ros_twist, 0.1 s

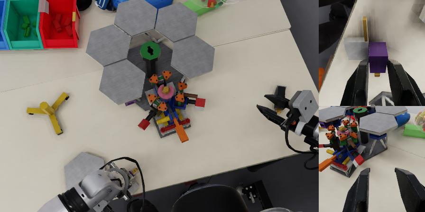R 266 -227 206, 74 58 -35, 59 -80 -6, 30. L 185 137 29, 15 -21 -97, 85 52 2, 20. Camera 83 70 929, 30 -7 -95, -22 -98 0

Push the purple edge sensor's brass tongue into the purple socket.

right_twist: {linear: {x: 0.000, y: 0.000, z: 0.000}, angular: {x: 0.00, y: 0.00, z: 0.00}}
right_gripper: {position: 0.029}
left_twist: {linear: {x: 0.040, y: -0.001, z: 0.074}, angular: {x: -0.40, y: 0.10, z: 0.24}}
left_gripper: {position: 0.000}
